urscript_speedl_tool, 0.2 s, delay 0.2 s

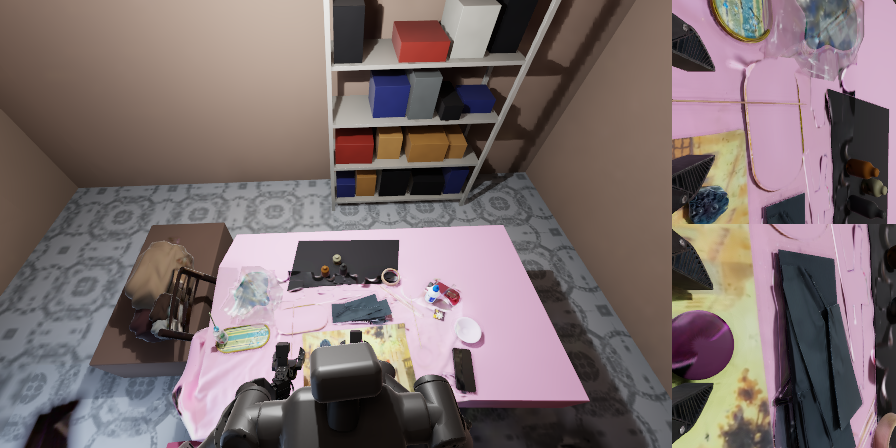R 67 1366 402, 1 77 64, 100 0 -3, 82. L -204 1258 340, -2 71 70, 100 0 3, 76. Camera 1385, -1 78 62, 100 2 0

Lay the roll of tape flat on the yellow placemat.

speedl(in_tool([0.187, 0.110, 0.070, 0.00, -0.01, 0.00]), a=5) # right
rq_move(60) # right
speedl(in_tool([0.000, 0.000, 0.000, 0.00, 0.00, 0.00]), a=5) # left
rq_move(74) # left
